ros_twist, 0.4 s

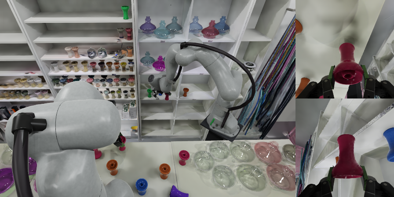R 546 -595 116, -9 -64 -77, 99 -15 1, 55. L 315 157 305, -17 -25 -95, 83 -56 0, 55. Camera -206 473 1136, 53 -55 -65, -72 -69 0

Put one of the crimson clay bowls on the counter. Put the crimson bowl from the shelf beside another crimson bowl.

right_twist: {linear: {x: 0.002, y: -0.001, z: -0.002}, angular: {x: 0.00, y: -0.01, z: 0.00}}
right_gripper: {position: 0.015}
left_twist: {linear: {x: -0.002, y: 0.000, z: -0.023}, angular: {x: -0.03, y: -0.04, z: 0.01}}
left_gripper: {position: 0.015}
